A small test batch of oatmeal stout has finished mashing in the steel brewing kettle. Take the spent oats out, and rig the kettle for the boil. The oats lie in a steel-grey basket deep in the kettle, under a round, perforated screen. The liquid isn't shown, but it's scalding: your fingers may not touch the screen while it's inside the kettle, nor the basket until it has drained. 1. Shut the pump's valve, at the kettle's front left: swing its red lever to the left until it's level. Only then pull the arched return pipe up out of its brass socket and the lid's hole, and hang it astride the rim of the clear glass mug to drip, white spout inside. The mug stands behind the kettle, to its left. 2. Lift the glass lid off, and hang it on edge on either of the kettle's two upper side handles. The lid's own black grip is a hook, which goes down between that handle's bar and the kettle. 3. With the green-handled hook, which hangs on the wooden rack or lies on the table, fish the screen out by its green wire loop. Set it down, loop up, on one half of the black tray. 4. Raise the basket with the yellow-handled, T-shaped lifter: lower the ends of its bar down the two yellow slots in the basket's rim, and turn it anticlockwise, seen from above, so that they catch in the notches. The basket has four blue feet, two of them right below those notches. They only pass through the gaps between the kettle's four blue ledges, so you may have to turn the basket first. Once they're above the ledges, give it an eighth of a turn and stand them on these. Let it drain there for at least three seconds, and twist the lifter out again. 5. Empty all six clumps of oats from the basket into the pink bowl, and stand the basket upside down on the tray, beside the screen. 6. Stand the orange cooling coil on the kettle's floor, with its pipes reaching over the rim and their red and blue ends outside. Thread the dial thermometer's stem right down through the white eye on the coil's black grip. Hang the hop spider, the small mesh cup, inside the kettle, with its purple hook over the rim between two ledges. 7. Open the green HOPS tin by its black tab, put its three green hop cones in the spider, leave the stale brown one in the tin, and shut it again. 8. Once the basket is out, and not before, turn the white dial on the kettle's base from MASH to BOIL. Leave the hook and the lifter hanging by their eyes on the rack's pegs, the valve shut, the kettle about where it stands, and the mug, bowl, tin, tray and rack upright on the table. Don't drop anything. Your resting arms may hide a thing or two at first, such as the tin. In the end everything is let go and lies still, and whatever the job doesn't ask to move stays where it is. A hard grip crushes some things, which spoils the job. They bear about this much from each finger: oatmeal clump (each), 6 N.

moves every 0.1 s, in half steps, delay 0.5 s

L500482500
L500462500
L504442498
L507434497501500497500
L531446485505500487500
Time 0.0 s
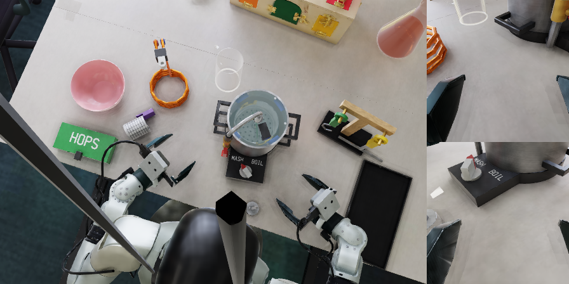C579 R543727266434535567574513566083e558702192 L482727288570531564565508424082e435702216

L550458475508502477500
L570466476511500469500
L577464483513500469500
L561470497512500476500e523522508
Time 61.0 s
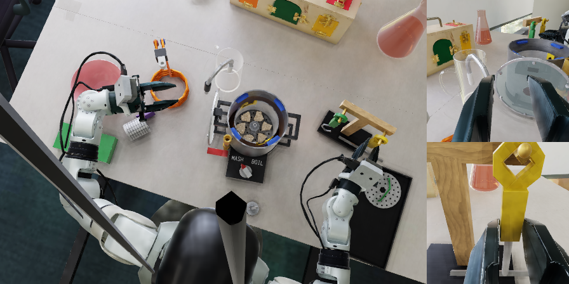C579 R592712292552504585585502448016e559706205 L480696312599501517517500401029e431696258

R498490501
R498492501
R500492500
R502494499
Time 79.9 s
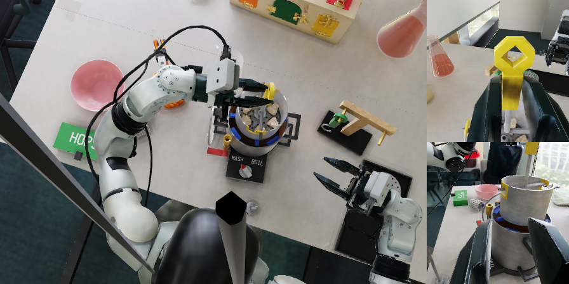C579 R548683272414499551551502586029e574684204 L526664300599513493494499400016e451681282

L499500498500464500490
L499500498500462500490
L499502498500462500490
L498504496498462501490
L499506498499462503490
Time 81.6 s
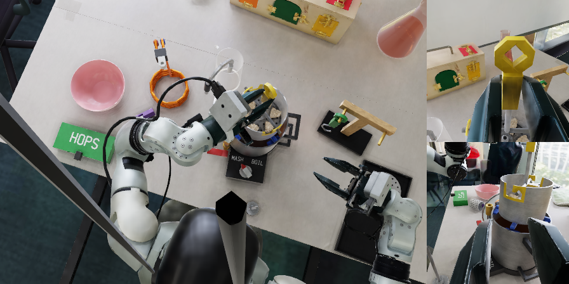C579 R548683272414499551551502586029e574684204 L526664301581512557558498419016e459686283

L501514502
L502512499
L502512499
L502512499
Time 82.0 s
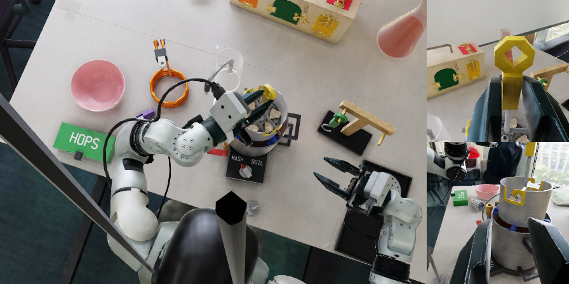C579 R548683272414499551551502586029e574684204 L526665301581512557558498419016e459688282

L502512499
L502512499
L500508500
L500506500
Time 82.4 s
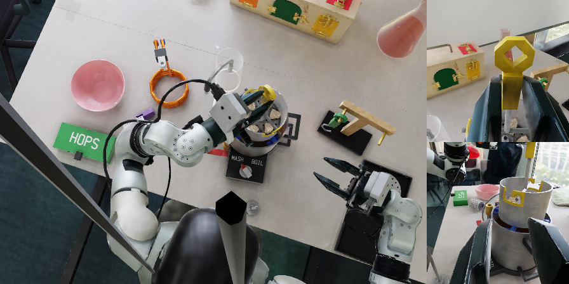C579 R548683272414499551551502586029e574684204 L526666301581512557558498419016e459689281

hold
hold
hold
hold
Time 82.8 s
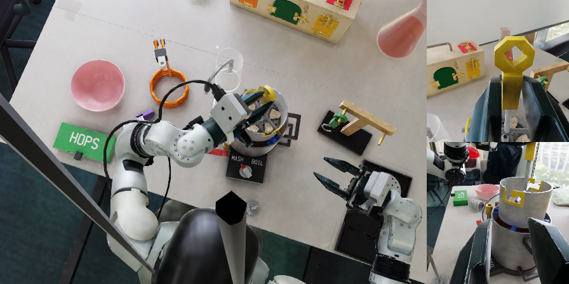C579 R548683272414499551551502586029e574684204 L526667301581512558558498419016e459689281

L502500499500510500490
L502500499500518500490
L499500503500524500490
L496498506500524500490
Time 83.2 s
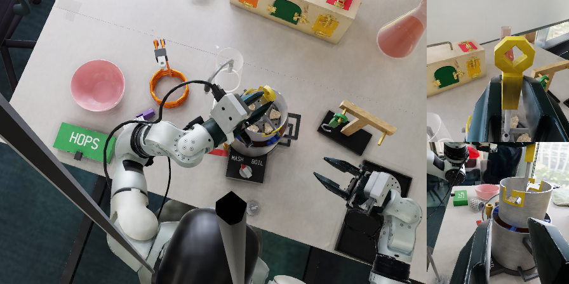C579 R548683272414499551551502586029e574684204 L526667301581513558558498419016e458690281

L495498504500526500490
L497498503500526500490
L497498503500526500490
L498498505500524500490
L496498506500522500490
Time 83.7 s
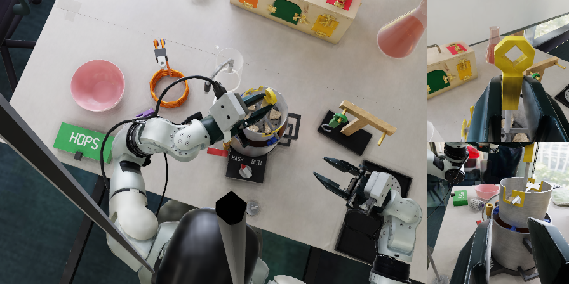C579 R548683272414499551551502586029e574684204 L526667300587512548548499412016e456690281

L496498506499522498490
L498498505499512498490
L498500505
L499490503
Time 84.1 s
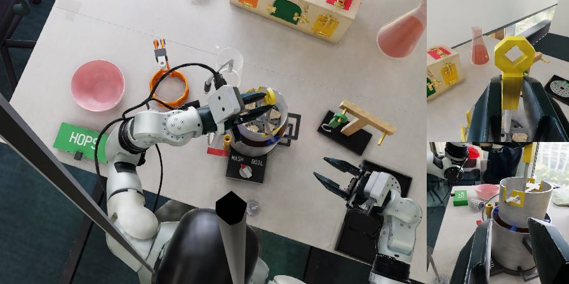C579 R548683272414499551551502586029e574684204 L526668299594513532532499405016e453689280

L498482501500498500490
L498476501498496501490
L498472501
L498478501
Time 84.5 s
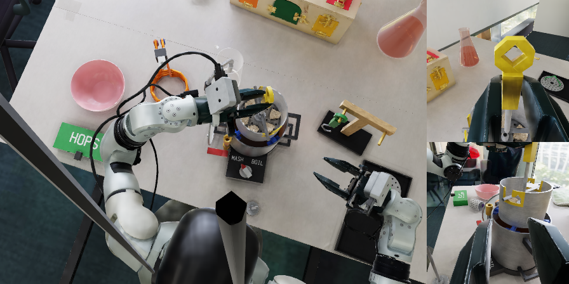C579 R548683272414499551551502586029e574684204 L526668300597513522522499402016e452688280

L498488501
L498492501
L498492501
L498492501
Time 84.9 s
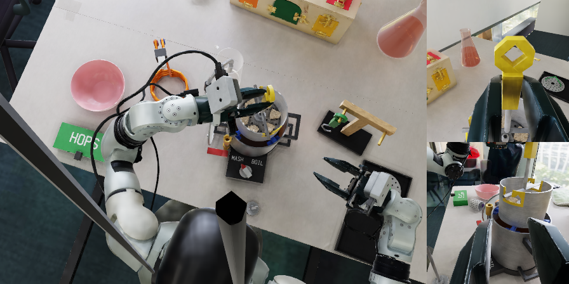C579 R548683272414499551551502586029e574684204 L526665300596514523523500403016e452686281

L498492501
L498494501
L499496503
hold
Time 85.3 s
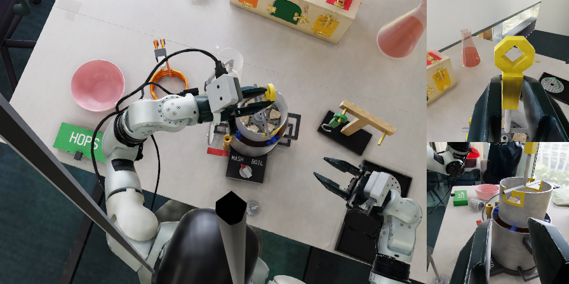C579 R548683272414499551551502586029e574684204 L526664300596514523524499403016e453685282

hold
hold
hold
R488494498499494498500 L499482498
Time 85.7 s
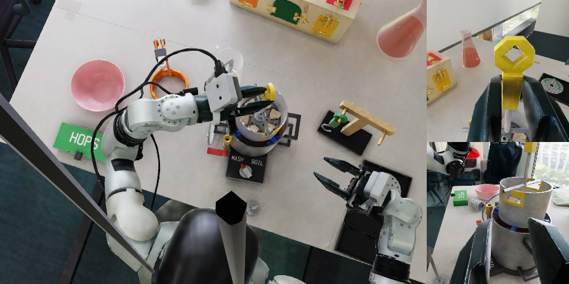C579 R548683272414499551551502586029e574684204 L526664300596514523524499403016e453685282

R478486498498490496500 L499464498
R456472494498480494500 L502462488501506497490
R445464492496474495500 L504472479498512496490
R449468491496476495500 L513478447500530494490
R459480491495482498500 L522474417500546489490
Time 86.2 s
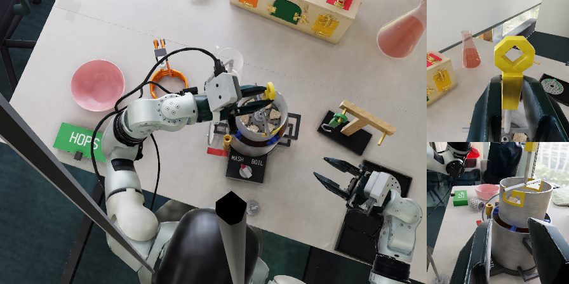C579 R548683272414499550550502586029e574683205 L526663300596513523524499403016e453684282

R478492494496492500500 L529490391500560489490
R490496497 L531504379503566490490
L529530397503558497490
L526550420503546503490
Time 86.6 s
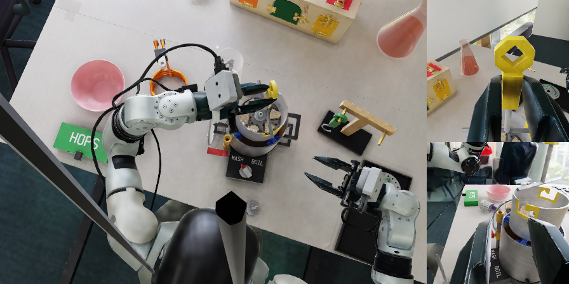C579 R542678271409503540540501591029e575681207 L526656298598510519519500402016e455681284

L522572454502530510490
L519586473504520516490
L515574489503510514490
L510556494505506511490
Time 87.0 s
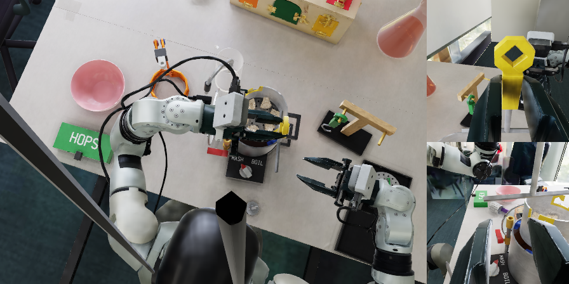C579 R538676270407504535536502593029e576680208 L531654280599504485485500401016e458682284

L507528495502502506490
L502514495
L500506496
L500506496
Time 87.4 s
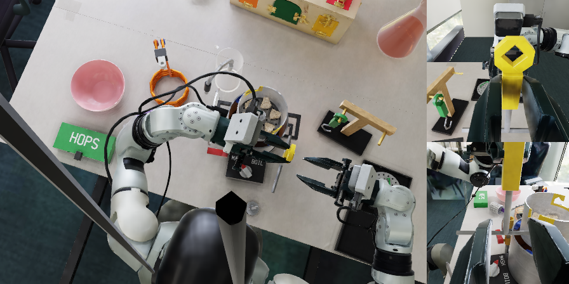C579 R538676270407504535536502593029e576680208 L534665272594509468468499405016e459687282

L500506496
L500506496
L501504497
hold
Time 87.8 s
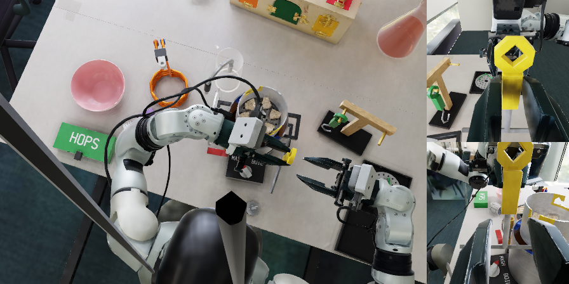C579 R538676270407504535536502593029e576680208 L535670272593513466466499406016e459689282

hold
hold
hold
R486500503
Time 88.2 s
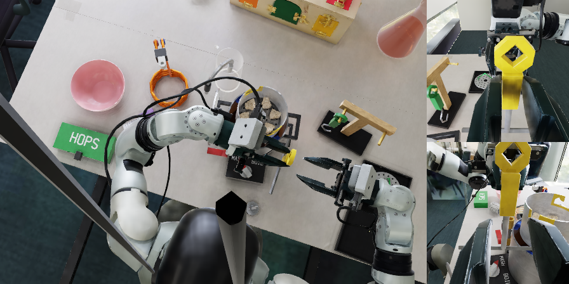C579 R538676270407504535535502593029e576680208 L535670272593513466466499406016e459689281

R475500508
R471502508499498503500
R474502506
R481504506
R483502505
R483502505
R483502505
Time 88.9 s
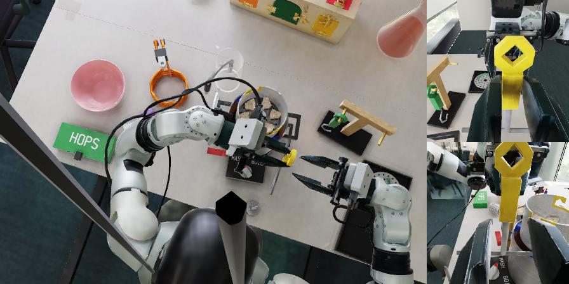C579 R535676271407504536536502593029e576680208 L535671272593513466466499406016e459689281

R481504508
R487504505
R494504502
hold
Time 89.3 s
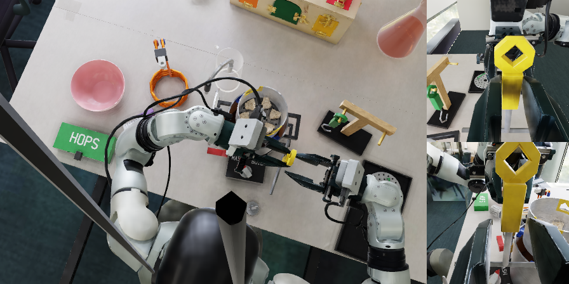C579 R532676272406504535535503594029e576681210 L535671272593513466466499406016e459689281

R498502501500500500471
R498502501500500500471
R500502500500500500484
R500502500500500500485
